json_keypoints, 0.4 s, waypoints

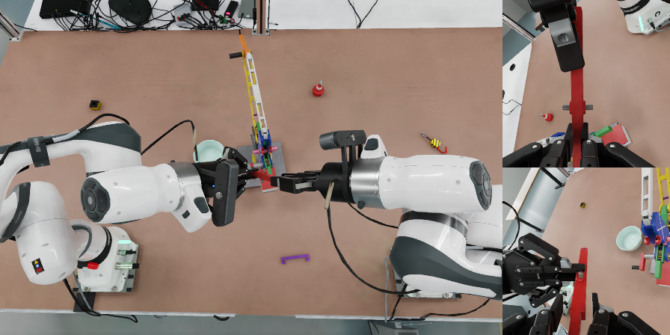R 98 -37 444, 25 74 -62, 39 -66 -64, 37. L 130 28 404, 37 -67 -64, -81 11 -58, 12. Camera -124 9 1060, 38 3 -93, 2 -100 -3
{"right": {"points": [68.5, -125.8, 519.1, 87.0, -18.0, 462.3, 109.1, -55.7, 426.2]}, "left": {"points": [85.4, 108.7, 481.2, 116.9, 30.1, 394.7, 143.1, 26.7, 413.3]}}

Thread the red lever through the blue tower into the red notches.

{"right": {"points": [71.1, -116.3, 513.2, 95.7, -21.6, 443.1, 103.2, -35.0, 430.4]}, "left": {"points": [85.4, 109.9, 480.7, 122.2, 30.8, 397.7, 138.4, 28.7, 409.3]}}
